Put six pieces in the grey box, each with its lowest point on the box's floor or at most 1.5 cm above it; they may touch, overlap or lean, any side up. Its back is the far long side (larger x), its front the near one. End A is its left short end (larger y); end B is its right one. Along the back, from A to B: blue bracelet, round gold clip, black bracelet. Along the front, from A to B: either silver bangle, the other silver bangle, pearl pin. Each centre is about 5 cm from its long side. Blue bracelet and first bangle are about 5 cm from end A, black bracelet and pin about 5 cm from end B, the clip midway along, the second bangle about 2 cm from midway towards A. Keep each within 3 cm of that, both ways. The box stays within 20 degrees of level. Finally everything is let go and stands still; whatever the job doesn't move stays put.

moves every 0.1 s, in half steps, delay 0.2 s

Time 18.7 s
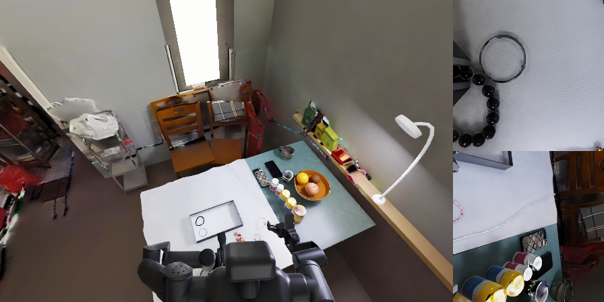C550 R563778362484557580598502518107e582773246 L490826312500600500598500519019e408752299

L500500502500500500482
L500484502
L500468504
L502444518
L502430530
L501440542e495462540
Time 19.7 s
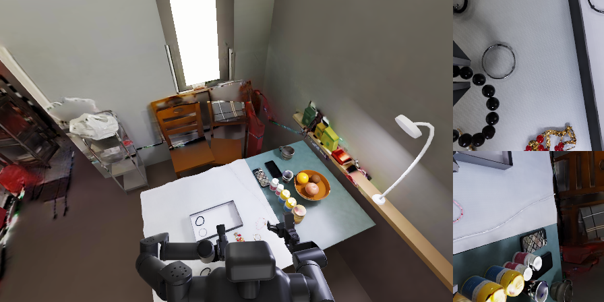C550 R563778362484557580598502518107e582773246 L490812319500600499598500519019e406746306

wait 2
L499498518
L497498536
L494496572502502500490
L492496594502504500490e508458545
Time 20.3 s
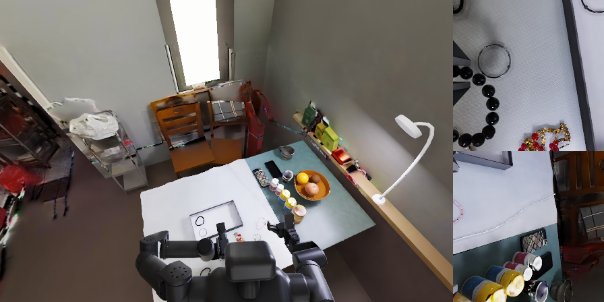C550 R563778362484557580598502518107e582773246 L490811321500600499598500519019e406744308

L490492620504506500490e513450555
L487492629504510502490
L487492633504510500490
L487492635504510500490
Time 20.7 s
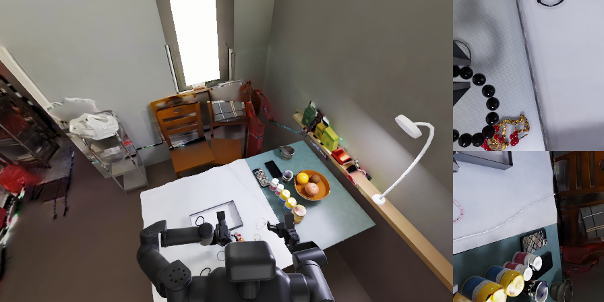C550 R563778362484557580598502518107e582773246 L489811339500600499599500514019e409737316

L487492635502508500490
L489492634502508500490
L488500623502506500490
L489508611502506502490
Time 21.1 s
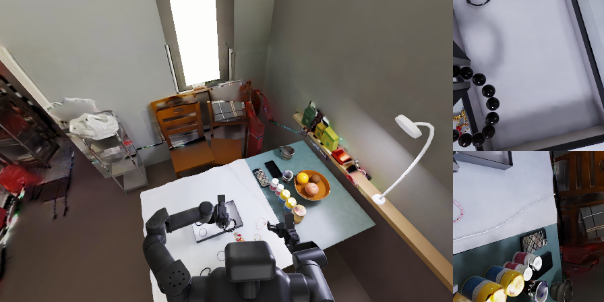C550 R563778362484557580598502518107e582773246 L486811365500600499600500505019e417731325

L489528583
L491542565
L491554537
L494556524
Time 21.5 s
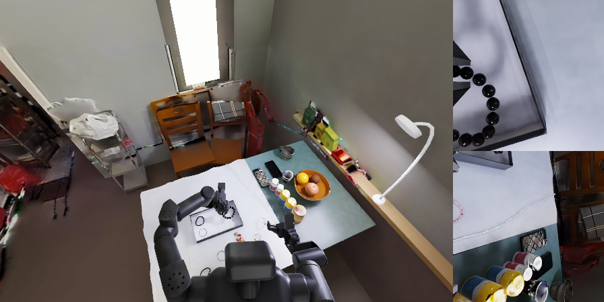C550 R563778362484557580598502518107e582773246 L485814385500600500600500501019e429729333

L496546506
L496532500
L498516498500500500514
L500506498500500500512
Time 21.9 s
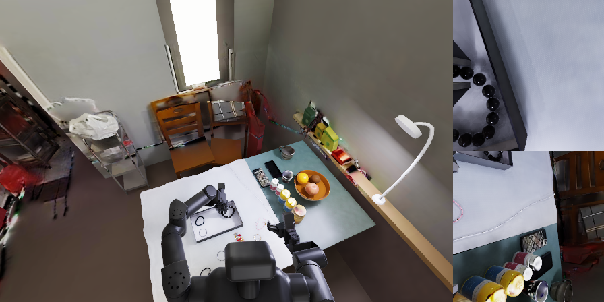C550 R563778362484557580598502518107e582773246 L484823389500600500600500502019e438731335

L500502498500500500510
hold
hold
hold
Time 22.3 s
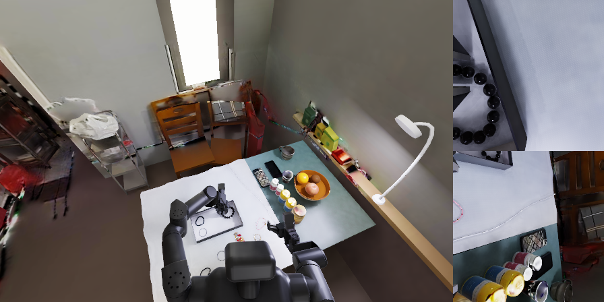C550 R563778362484557580598502518107e582773246 L484824389500600500600500501029e438732335

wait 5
L500480500
L500462500
L501448482
L499444462
L496456423500508498500
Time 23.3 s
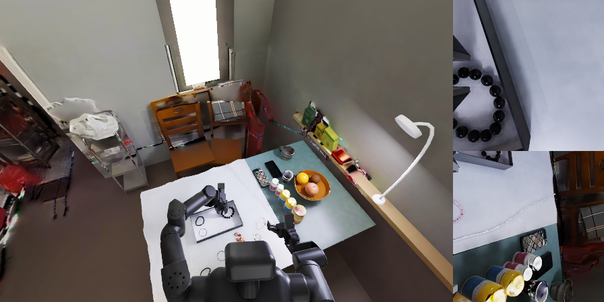C550 R563778362484557580598502518107e582773246 L484820388499600500600501502029e434731334

L494468397500516498500
L492484373498524498495
L491494367498526498495
L491500363498528500495e438516445
